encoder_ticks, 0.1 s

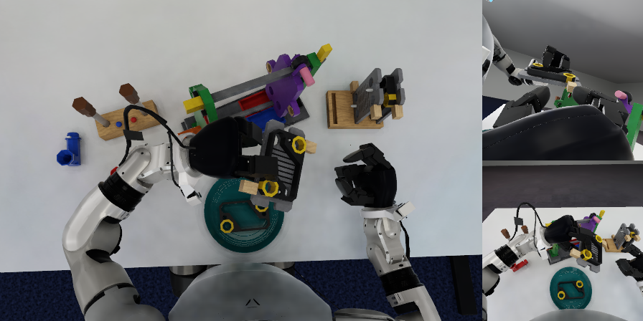R joints 21 -52 15 -9 64 -28 5, 241 -175 164, 18 86 47, 92 -32 22, 29, tips -13 62 125, -13 100 122, -48 41 56. L joints -45 40 -45 2 11 -47 14, 227 -33 221, -20 -77 -60, -12 -59 80, 22, tips 8 61 123, 9 90 129, 47 35 55. Camera 155 15 692, 20 -1 -98, -3 -100 1
2282,1457,2222,1941,2773,1724,2107,29,-13,62,125,-13,100,122,-48,41,56,1541,2500,1533,2074,2174,1515,2209,22,8,61,123,9,90,129,47,35,55

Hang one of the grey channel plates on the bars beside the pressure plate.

2220,1476,2257,1964,2797,1772,2129,36,-13,62,125,-13,99,122,-48,41,56,1514,2489,1526,2134,2176,1427,2212,3,8,61,123,9,91,130,47,35,55
